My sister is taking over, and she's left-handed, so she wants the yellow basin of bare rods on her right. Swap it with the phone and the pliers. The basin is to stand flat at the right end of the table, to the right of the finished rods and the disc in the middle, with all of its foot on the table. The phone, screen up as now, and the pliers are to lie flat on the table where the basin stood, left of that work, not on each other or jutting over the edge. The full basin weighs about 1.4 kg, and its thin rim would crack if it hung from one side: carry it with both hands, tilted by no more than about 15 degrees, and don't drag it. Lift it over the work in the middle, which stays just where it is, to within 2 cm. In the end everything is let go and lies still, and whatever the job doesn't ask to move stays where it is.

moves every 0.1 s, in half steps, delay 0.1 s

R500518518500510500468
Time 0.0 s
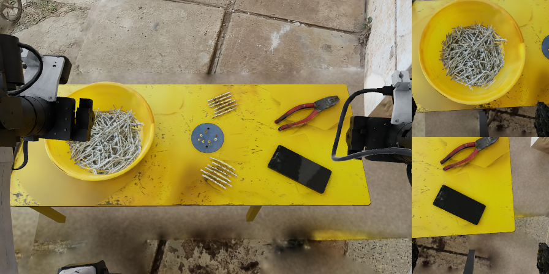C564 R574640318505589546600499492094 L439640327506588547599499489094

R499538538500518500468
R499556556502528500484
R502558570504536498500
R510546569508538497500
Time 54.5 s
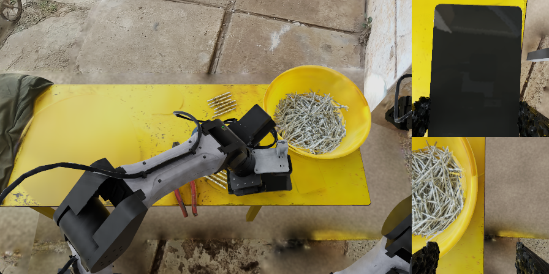C564 R607672345483589542598519500061 L530700319542591500506497400069

L413462530507468493490
L436452536511474489490
L444448541513474487490
L442452543513472487490
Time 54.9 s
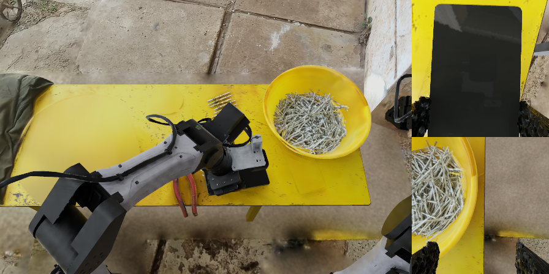C564 R607672345483589542598519500061 L517700321540592504520495402069

L424458541511468489490
L440458537511474489490
L442458539513474489490
L438458539513474489490
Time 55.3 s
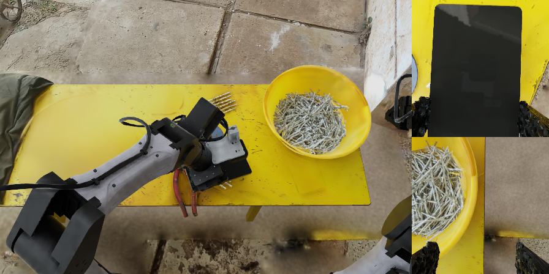C564 R607672345483589542598519500061 L506700324539592509533495406069

L420460541513470491490
L438460537513476491490
L439462535515476491490
L435464532513474493490
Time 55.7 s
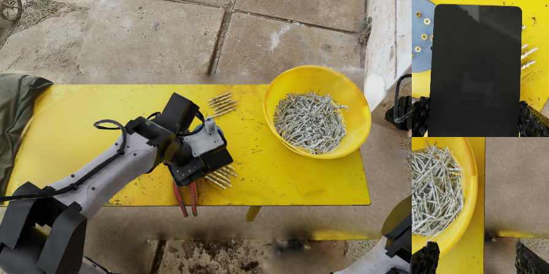C564 R607672345483589542598519500061 L495699328537592515545496411069

L418466537513470493490
L437464534513476493490
L435466530513476493490
L431468530512476495490
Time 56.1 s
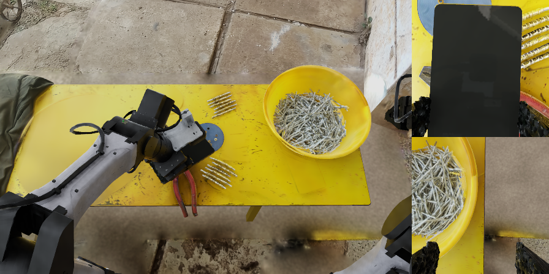C564 R607672345483589542598519500061 L485699331535591520556496417069

L415468532512470495490
L435466528512478495490
L435466526512478495490
L431468526512478495490
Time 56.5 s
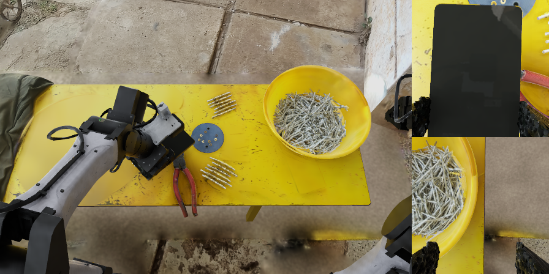C564 R607672345483589542598519500061 L473698335532591525568497427069

L415470530512472497490
L434470524512480497490
L438468522512480497490
L432468524512480497490
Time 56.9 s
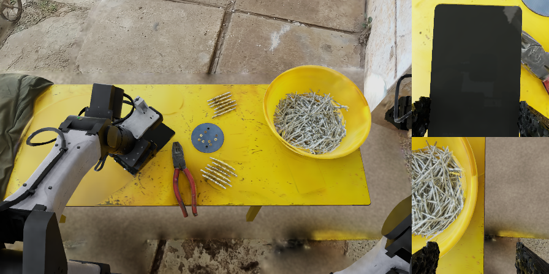C564 R607672345483589542598519500061 L462699338528591529577497436069

L415468530512474497490
L433468526512480499490
L437468528512482499490
L433468534512480499490
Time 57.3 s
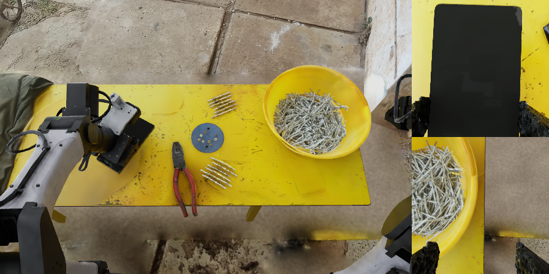C564 R607672345483589542598519500061 L451699340524591533585497448069

L414468540512474499490
L430468540512480499490
L432474540512480501490
L428478542512478501490
